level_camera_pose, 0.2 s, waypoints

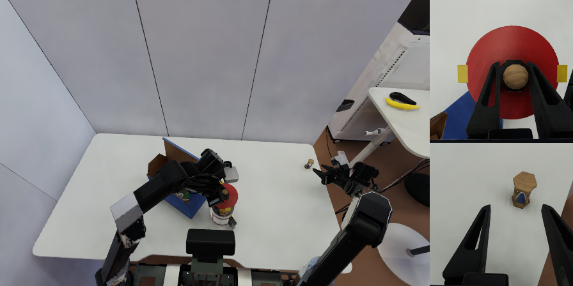R 493 771 473, -32 49 81, 93 1 36, 50. L 51 646 290, 59 80 13, 23 0 -97, 28. Camera 853, 2 78 62, 100 -3 0
R623693368468549581593501536050 L513662323559580513523500403028

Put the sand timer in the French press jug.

R626693369470550581594501534050 L513662323559580513523500403021
